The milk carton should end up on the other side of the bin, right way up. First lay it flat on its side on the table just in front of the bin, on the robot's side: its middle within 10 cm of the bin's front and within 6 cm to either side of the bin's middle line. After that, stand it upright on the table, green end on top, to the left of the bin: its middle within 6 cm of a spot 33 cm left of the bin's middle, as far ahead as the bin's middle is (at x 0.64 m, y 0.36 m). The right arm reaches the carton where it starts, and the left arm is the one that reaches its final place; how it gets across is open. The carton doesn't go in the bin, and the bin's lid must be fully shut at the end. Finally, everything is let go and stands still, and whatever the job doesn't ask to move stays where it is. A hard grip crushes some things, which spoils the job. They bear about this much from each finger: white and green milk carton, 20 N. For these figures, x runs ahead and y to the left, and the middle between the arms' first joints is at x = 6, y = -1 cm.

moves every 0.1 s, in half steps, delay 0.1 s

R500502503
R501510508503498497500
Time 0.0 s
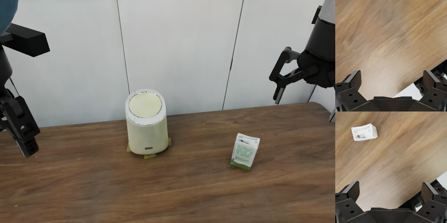C539 R563570334498600498583501444085 L438571314498600497586500448085

R503520518505496494500
R503532527508494491500
R501542535509494489500
R497552540512492489500
R494560543515492486500
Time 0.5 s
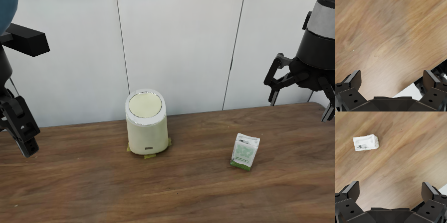C539 R564575340503600504585499447085 L438571314498600497586500448085

R493564544516492485500
R489568543520490483500
R484568542520490483500
R481568537522490484500
R477566533522492484500
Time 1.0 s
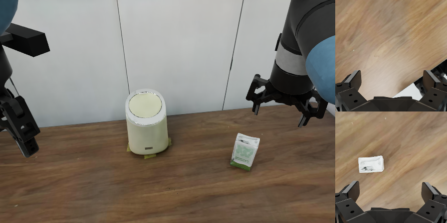C539 R562589351515597521588496452085 L438571314498600497586500448085

R473566525526490485500
R470562516526490485500
R469558508525492487500
R469550499523494488500
R471546491525494490500
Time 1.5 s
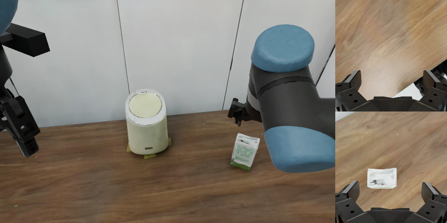C539 R557602356524588541590496457085 L438571314498600497586500448085

R472540484525494493500
R475536480522494493500
R477530477521496494500
R483524474518496495500
R484518473517496496500
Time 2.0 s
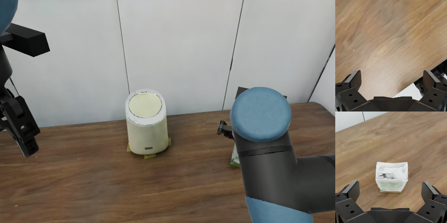C539 R551609353527576559592498460085 L438571314498600497586500448085

R487516475513496498500
R490514481507498498500
R495510488504500498500
R497506492
R497506495
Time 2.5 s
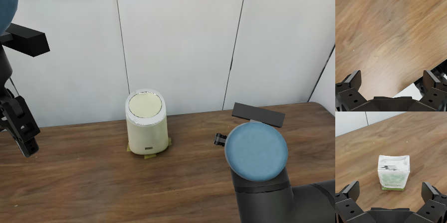C539 R549611350527571565592500461085 L438571314498600497586500448085

R498506496
R498506496
R498506496
R500504497
hold
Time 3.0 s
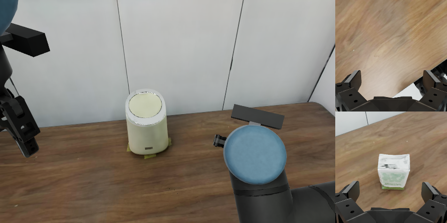C539 R549611349528571565592500461085 L438571314498600497586500448085

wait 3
R505510504
R506518508
R511524512
R511524512
R512524513
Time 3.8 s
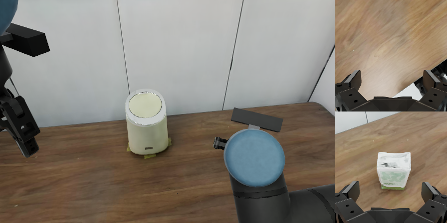C539 R550615350527571565592500462085 L438571314498600497586500448085

R511526515
R514524517499502502500
R514524517
R514522517
R511522518
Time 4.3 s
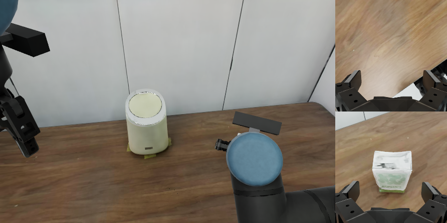C539 R552620354527571565592500461085 L438571314498600497586500448085

R513522519
R513522519
R511522520
R511522520
R511522520
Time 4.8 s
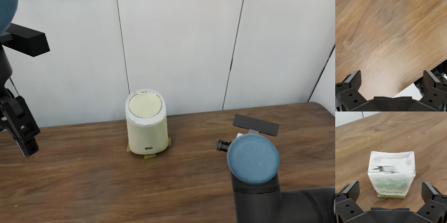C539 R554625358527571565592500461085 L438571314498600497586500448085

R513520522
R511516520
R511514518
R509510514
R508508512
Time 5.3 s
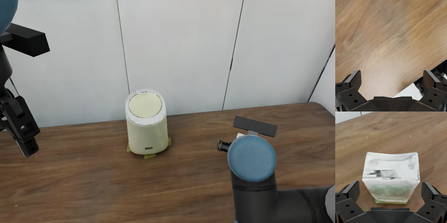C539 R555629361527571565592500461085 L438571314498600497586500448085

R505504510501502498470
R505502510501502498470
R503500505500502500472
R502498504500502500487
R503498503
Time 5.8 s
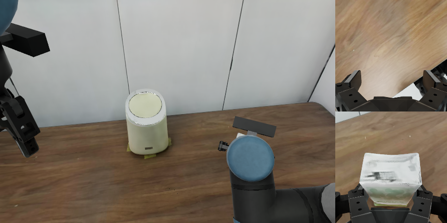C539 R556630362528571565592500461055 L438571314498600497586500448085

R503498505
R500494503
R500488500497502503500
R498478496485510508500
R497474495475516513500
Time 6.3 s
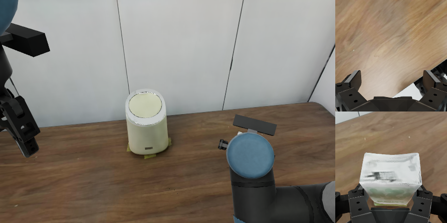C539 R556629363528572563591500459055 L438571314498600497586500448085

R497468495470522516500
R495470493470520516500
R494470492470522519500
R494470492470522519500
R494470492472522520500
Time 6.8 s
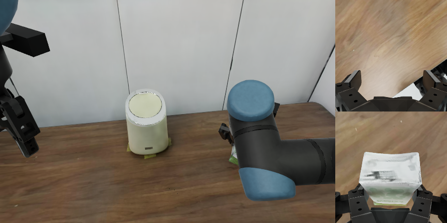C539 R555623361525588539584500446055 L438571314498600497586500448085

R494470492472522520500
R497482495483514514500
R501490498495508506500
R503498500
R503498500
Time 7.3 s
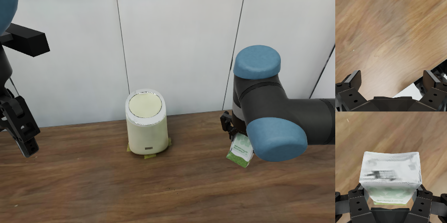C539 R553619359519596523578500437055 L438571314498600497586500448085

hold
hold
R496500499499502502500
R482504500499506507500
R459512499498514517500
R433518498496520526500
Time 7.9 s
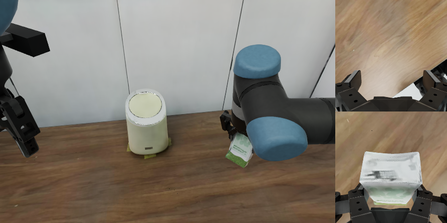C539 R552620359517596522575502434055 L438571314498600497586500448085

R412520495494528532500
R396520492488532535500
R386520485486538538500
R381518481481538537500
R381514476478540537500
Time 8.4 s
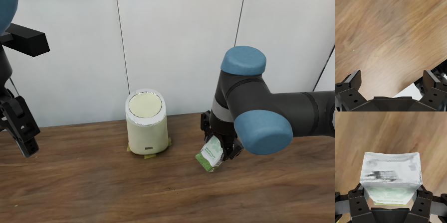C539 R531624357495599513554514417055 L438571314498600497586500448085

R383510473475540534500
R390508471474538530500
R403504471473534525500
R419502474477528520500
R437500477481522515500
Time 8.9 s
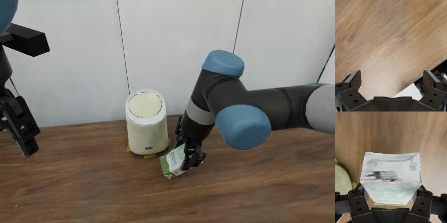C539 R507626352473596499523506403055 L438571314498600497586500448085

R459500486488512508500
R478500492493504505500
R490500496
R494502498
hold
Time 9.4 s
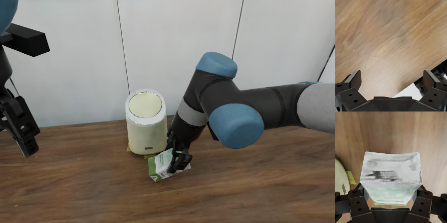C539 R501626349467594495515500401055 L438571314498600497586500448085

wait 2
R489506501498500509500
R480514504497500519500
R476520506496500526500
R479522506496500526500
R480524504496500526500
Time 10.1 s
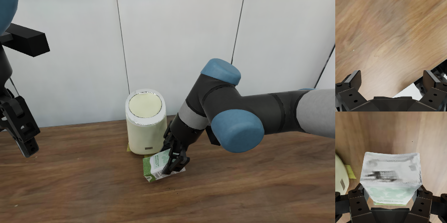C539 R497628350457590493516500401055 L438571314498600497586500448085

R482526505496502526500
R483526507495502527500
R485526505495502527500
R488526505495500527500
R489528504496500526500
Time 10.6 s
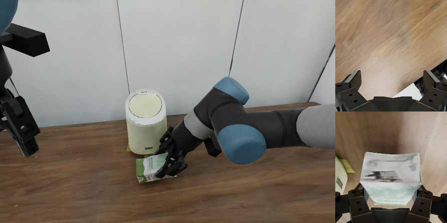C539 R492633351439578490515500401055 L438571314498600497586500448085

R493526505497500519500
R496524502498502511500
R502518501
R502516501
R504510501
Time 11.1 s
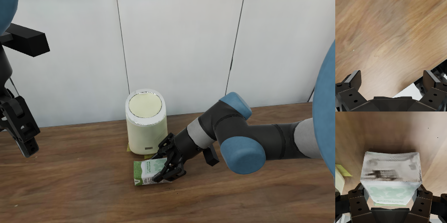C539 R490638351430571489516500401055 L438571314498600497586500448085

R504510501
R503506500500500500530
R504506501500500500530
R503504500500500500528
R503504500499500502516
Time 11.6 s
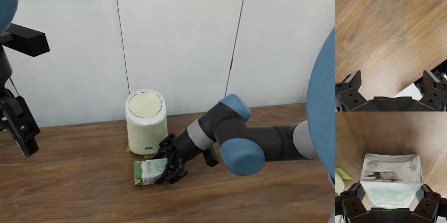C539 R490639351430571489516500401075 L438571314498600497586500448085

R507498501
R511494502
R517486504
R520482504
R523478507
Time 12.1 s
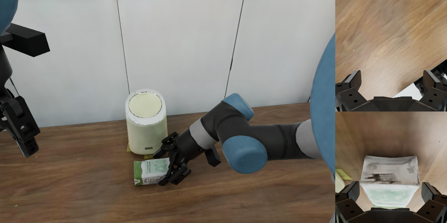C539 R492638351430570488516499401085 L438571314498600497586500448085

R523476507
R523476507
R523476507
R525476508
R525476508
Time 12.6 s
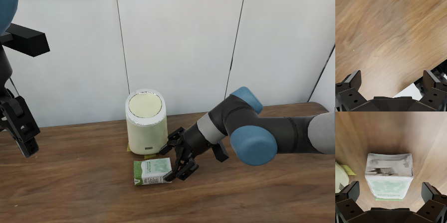C539 R496634352430570488516499401085 L438571314498600497586500448085

R525476508
R523476507
R523476507
R523476507
R525476508
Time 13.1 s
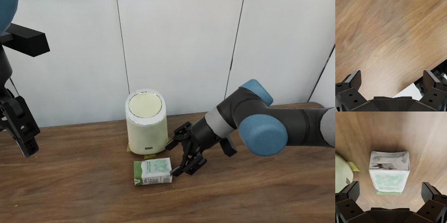C539 R501629352430570488516499401085 L438571314498600497586500448085

R525476508
R525476508
R523476507
R516482506
R509490505
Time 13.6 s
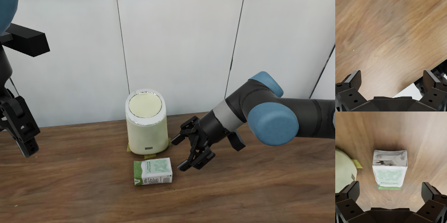C539 R505625353430570488516499401085 L438571314498600497586500448085

R505496504
R505496504
R505496504
R503498503
hold
hold
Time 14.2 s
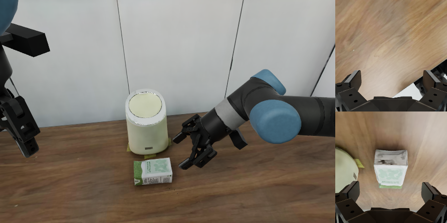C539 R506624354430570489516500401085 L438571314498600497586500448085

hold
L503504505501502498500
L514516517500506494500
L529534536501512487500
L543554554501518480500
L553570567504522474500
L561582577507528471500
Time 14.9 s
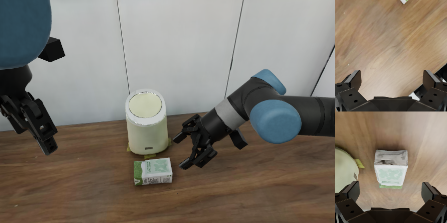C539 R506624354430570489516500401085 L444577322507600497581493441085

L564592582509532468500
L567598582513534464500
L563602576517536462500
L560602568520538462500
L555598559524538463500
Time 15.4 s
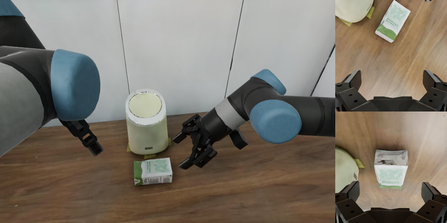C539 R506624354430570489516500401085 L459599340534594502558481421085

L549592548526538464500
L544584535529536467500
L536574523529532470500
L529562512528528471500
L522550506527524475500
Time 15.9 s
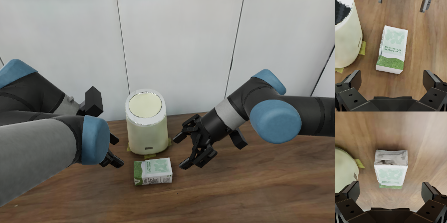C539 R506624354430570489516500401085 L469618349559580508529488405085

L517540502523520480500
L513528498517514486500
L507518498509508492500
L501508498505504497500
hold
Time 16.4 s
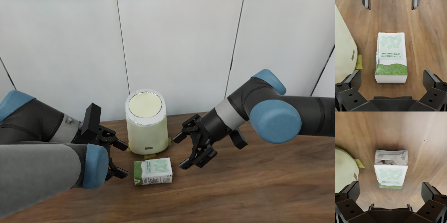C539 R506624354430570489516500401085 L473625349570571511516500401085

hold
hold
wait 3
L509508502
L517514504
L523520504
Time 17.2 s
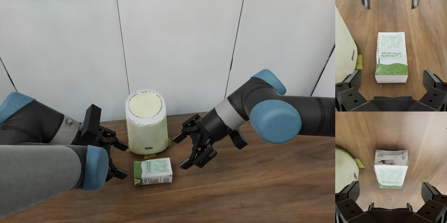C539 R506624354430570489516500401085 L473626349570571511515500401085

L523522504
L523522504499498502500
L523522504
L521522503
L521524503
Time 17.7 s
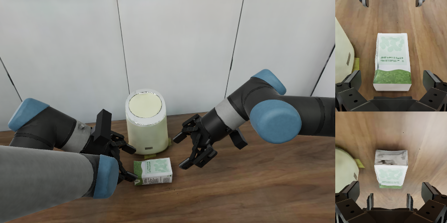C539 R506624354430570489516500401085 L478631350570571511516500401085

L521522503
L523522504
L523522504
L523522504
L519520503
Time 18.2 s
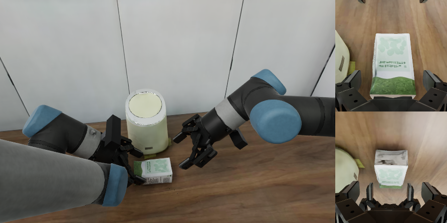C539 R506624354430570489516500401085 L483636351570571511516500401085

L517516502
L513512501
L510508501
L506506500500500500470
L504506501500500500470
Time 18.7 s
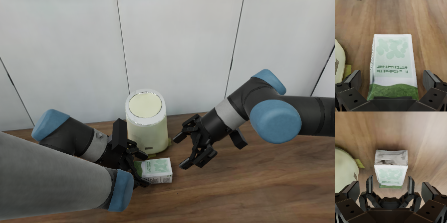C539 R506624354430570489516500401085 L486639351570571511516500401085

L503504500500500500471
L502502501500500500485
hold
hold
L502492501
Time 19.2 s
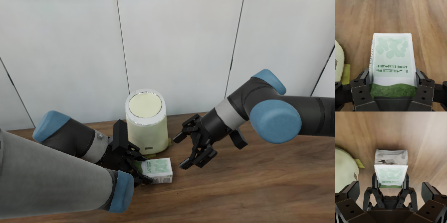C539 R506624354430570489516500401085 L486639351570571511516500401056

L500486500
L493478499498500509500
L487474497498500517500
L483470496497500524500
L481472494498500527500
L478472494498500527500
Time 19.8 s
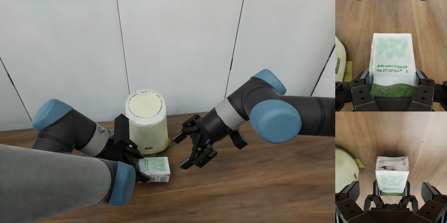C539 R506624354430570489516500401085 L483635350560580509516499401056

L478474494498500527500
L477474493496500526500
L477474493496500526500
L476474495498500527500
L476474495498500527500
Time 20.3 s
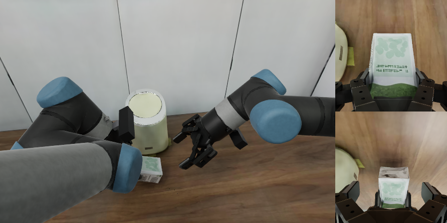C539 R506624354430570489516500401085 L478631348543590507517499401056

L477476493498500527500
L477476493496500526500
L487482497498502517500
L494488500499500507500
L502494501
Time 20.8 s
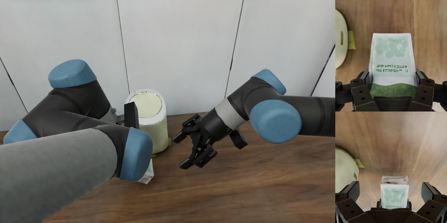C539 R506624354430570489516500401085 L473627347525597504516499401056

L502494501
L502494501
L500494503
L500496500
hold
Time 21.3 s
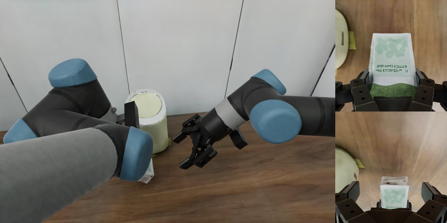C539 R506624354430570489516500401085 L473627347525597504517500401056

hold
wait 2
L484500512502500504500
L440500541501500517500
L378496576502498534500
L320492598499498550500
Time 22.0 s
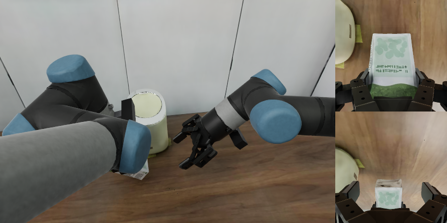C539 R506624354430570489516500401085 L467626351519598505517502401056

L279482602495498557500
L262474587488500559500
L272468567485500553500
L307470544483502544500
L373478524486502528500
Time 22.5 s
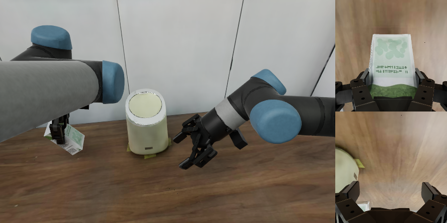C539 R506624354430570489516500401085 L418620371476597499516503401056

L442492508494500513500
L486502501
L498504499
hold
hold
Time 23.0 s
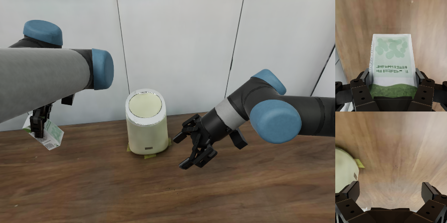C539 R506624354430570489516500401085 L407618373468595495515500401056

hold
L493510502496500510500
L489518504496500520500
L486524504495500530500
L487522502495500530500
L489524504495500530500
L490524502495500530500
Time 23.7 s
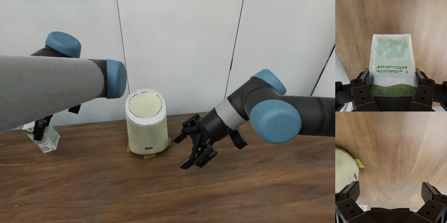C539 R506624354430570489516500401085 L404622373451587493516500401056

L490526502495500530500
L492526501495500530500
L494526500495500524500
L497522500496502523500
L498518499497500513500
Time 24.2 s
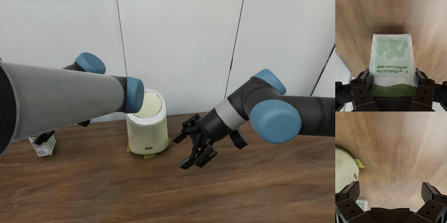C539 R506624354430570489516500401085 L402627374433574490515500401056

L500516497498500506500
L500514497
L501510498
L500508500500500500530
L501506498500500500530
